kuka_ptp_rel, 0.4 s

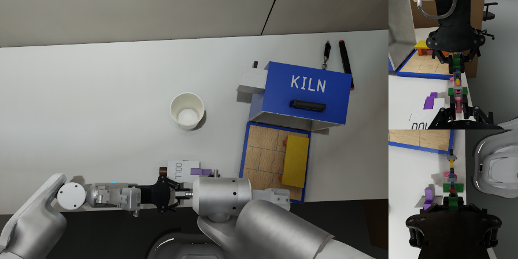R joints 107 5 -131 -75 -110 -45 -37, 435 -27 116, 0 0 -100, -100 1 0, 14. L joints -59 32 96 -52 -64 -31 -55, 434 43 94, 3 -97 -24, -100 -2 -1, 11. Camera 444 10 866, 19 1 -98, 1 -100 -1

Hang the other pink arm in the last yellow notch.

R: GRIP(0.0)
L: PTP_REL {A1 -0.10, A2 -0.30, A3 0.05, A4 -0.04, A5 0.12, A6 0.19, A7 0.33}
L: GRIP(0.0)
